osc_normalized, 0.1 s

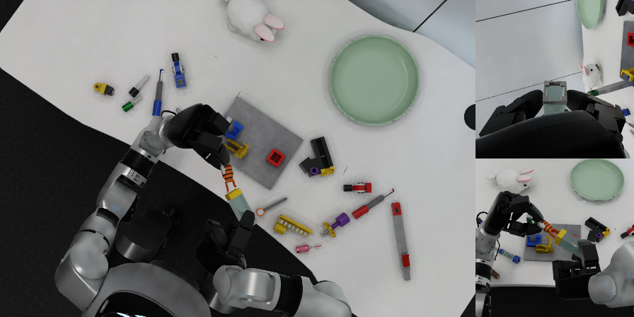R 231 -45 252, 97 15 -16, -19 21 -96, 23, tips -10 59 134, -11 91 131, -47 33 64. L 298 35 249, -14 -98 -15, 23 -18 95, 18, tips 4 69 123, 6 93 129, 44 39 55. Camera 242 -26 1392, 6 4 -100, 50 -87 0

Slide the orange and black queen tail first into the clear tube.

[0.010, 0.018, 0.020, -0.018, -0.032, 0.000, 1.00, 0.000, 0.000, 0.000, 0.000, 0.000, 0.000, 0.000, 0.000, 0.000, 0.007, 0.027, 0.020, -0.011, -0.036, 0.040, 1.00, 0.000, 0.000, 0.000, 0.000, 0.000, 0.000, 0.000, 0.000, 0.000]
